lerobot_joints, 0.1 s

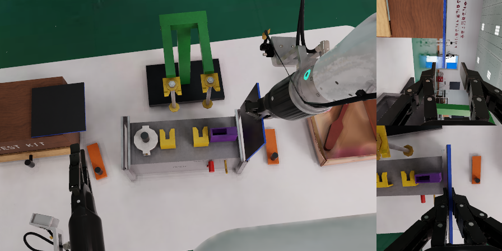R joints 129 -67 -87 68 -89 -84 138, 514 -137 292, 23 12 -97, -3 -99 -13, 5. L joints -21 79 28 -59 -52 49 30, 506 266 161, 99 14 -7, 7 1 100, 36. Camera 253 27 980, 34 -3 -94, -8 -100 0
{"right_j1.pos": 129.3, "right_j2.pos": -67.1, "right_j3.pos": -87.0, "right_j4.pos": 67.6, "right_j5.pos": -88.7, "right_j6.pos": -84.4, "right_j7.pos": 138.0, "right_grip.pos": 5, "left_j1.pos": -20.9, "left_j2.pos": 78.8, "left_j3.pos": 27.9, "left_j4.pos": -58.6, "left_j5.pos": -51.6, "left_j6.pos": 49.2, "left_j7.pos": 30.2, "left_grip.pos": 35}

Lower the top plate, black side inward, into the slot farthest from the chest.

{"right_j1.pos": 128.3, "right_j2.pos": -76.2, "right_j3.pos": -90.9, "right_j4.pos": 63.5, "right_j5.pos": -93.2, "right_j6.pos": -84.5, "right_j7.pos": 140.6, "right_grip.pos": 0, "left_j1.pos": -23.3, "left_j2.pos": 79.3, "left_j3.pos": 27.2, "left_j4.pos": -56.9, "left_j5.pos": -52.1, "left_j6.pos": 48.2, "left_j7.pos": 30.8, "left_grip.pos": 35}
